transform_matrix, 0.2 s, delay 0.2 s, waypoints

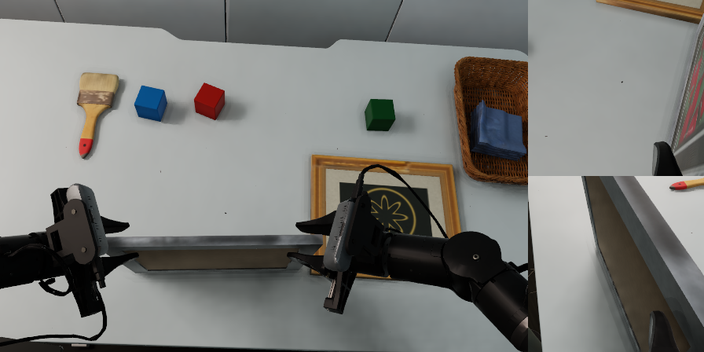R 186 -88 233, 27 79 -55, 95 -31 2, 39. L 183 161 223, 34 -64 -69, -93 -36 -13, 38. Camera 3 1 852, 42 -5 -91, 0 -100 6
right matrix: 0.152 0.951 0.269 0.186 0.532 -0.308 0.788 -0.088 0.833 0.023 -0.553 0.233; gripper: 0.039
left matrix: 0.161 -0.925 0.343 0.183 -0.684 -0.355 -0.637 0.161 0.711 -0.133 -0.690 0.223; gripper: 0.038

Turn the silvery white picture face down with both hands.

right matrix: 0.092 0.954 0.286 0.178 0.565 -0.287 0.774 -0.089 0.820 0.090 -0.565 0.211
left matrix: 0.153 -0.928 0.341 0.176 -0.635 -0.357 -0.686 0.156 0.758 -0.111 -0.643 0.212; gripper: 0.039
